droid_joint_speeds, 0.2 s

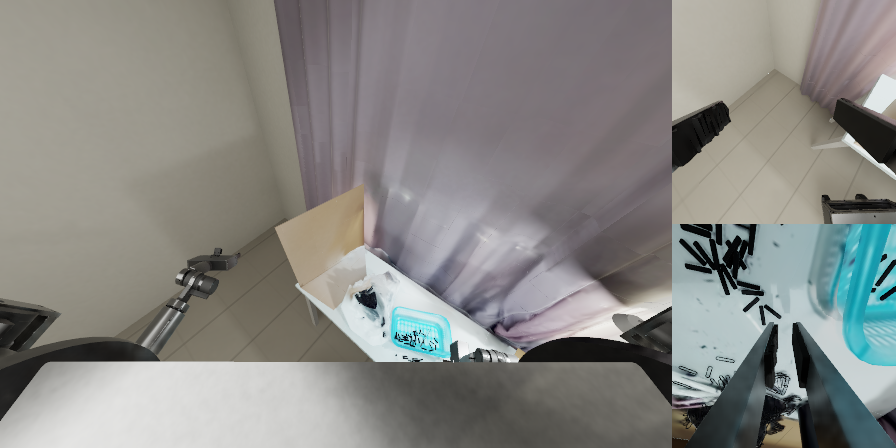R joints 78 -79 -67 -54 10 47 -85, 215 -504 60, 1 0 -100, 97 -26 1, 13. L joints 83 80 -92 -80 12 43 -20, 635 530 363, 74 0 -67, 0 -100 0, 96. Torso joints 477. Base. Camera 61 0 1237, 66 1 -75, 0 -100 -1

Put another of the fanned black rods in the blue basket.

[0.00, -0.07, 0.15, 0.53, 0.02, -0.49, -0.56, 0.88, 0.00, 0.00, 0.00, 0.00, 0.00, 0.00, 0.00, 0.00, 0.000, 0.000, 0.000, 0.00]
